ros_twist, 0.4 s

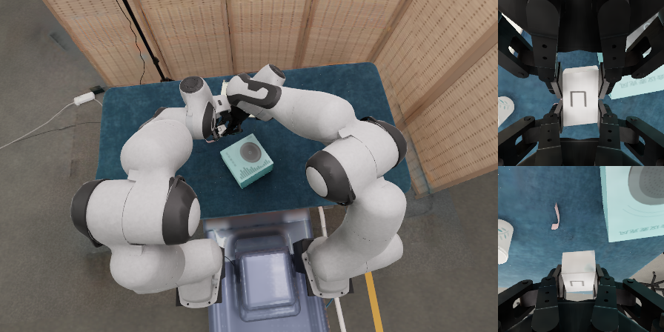R 504 120 180, -19 61 -77, -96 -29 0, 34. L 493 155 173, 2 -8 -100, -95 -30 0, 34. Camera -2 40 1146, 33 -1 -94, -6 -100 -1

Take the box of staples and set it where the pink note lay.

right_twist: {linear: {x: 0.000, y: -0.003, z: 0.000}, angular: {x: -0.01, y: 0.00, z: 0.00}}
right_gripper: {position: 0.000}
left_twist: {linear: {x: -0.002, y: -0.001, z: 0.000}, angular: {x: 0.00, y: 0.00, z: 0.00}}
left_gripper: {position: 0.058}
